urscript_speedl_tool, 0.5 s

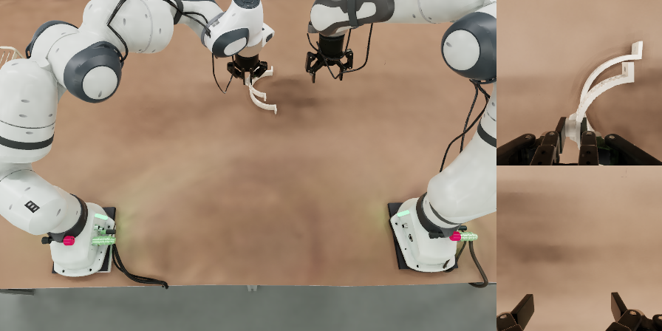R 251 987 720, 6 94 -35, 100 -3 8, 88. L -16 1025 751, 0 100 2, 100 0 1, 19. Camera 1103, -1 92 39, 100 1 0

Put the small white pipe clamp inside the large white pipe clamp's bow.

speedl(in_tool([0.000, 0.001, -0.001, 0.02, 0.00, 0.00]), a=5) # right
rq_move(1) # right
speedl(in_tool([0.001, 0.040, 0.002, 0.01, 0.00, 0.01]), a=5) # left
rq_move(255) # left
